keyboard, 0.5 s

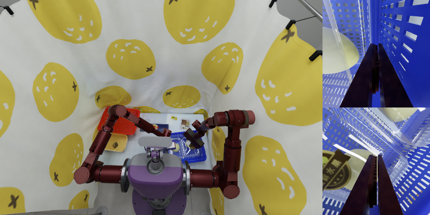R 213 1214 426, -23 97 9, -66 -22 71, 0. L 29 1239 371, 9 99 14, -99 11 -13, 0. Camera 1310, -1 84 54, 100 1 0

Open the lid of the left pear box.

R> d3 r41 w5 i1 q14 l3 z42 L> d24 r34 w2 i1 e1 l5
